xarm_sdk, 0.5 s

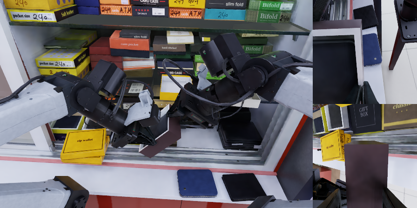R 178 -20 235, 33 61 -72, 13 -78 -61, 43. L 137 40 183, 11 -76 -64, -99 -2 -16, 4. Camera -228 -1 538, 83 7 -55, 10 -99 2
right.set_servo_cartesian([177.6, -19.6, 235.4, -139.7, -19.8, -6.6])
right.set_gripper_position(371)
left.set_servo_cartesian([137.0, 40.5, 183.4, -166.3, -49.1, -99.4])
left.set_gripper_position(35)

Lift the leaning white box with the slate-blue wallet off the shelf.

right.set_servo_cartesian([176.8, -17.9, 228.8, -140.4, -18.9, -6.4])
right.set_gripper_position(317)
left.set_servo_cartesian([138.3, 39.5, 185.9, -164.4, -49.6, -100.8])
left.set_gripper_position(18)
